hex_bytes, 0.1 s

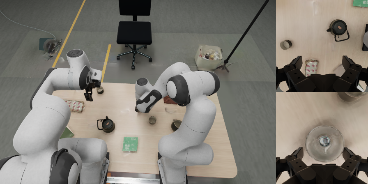R 38 1097 579, 1 100 -1, -51 0 -86, 85. L -269 806 515, 0 100 0, 0 0 -100, 85. Camera 1121, 1 84 55, 100 -1 0

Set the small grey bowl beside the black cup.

825801800800800800000800800800800800800006
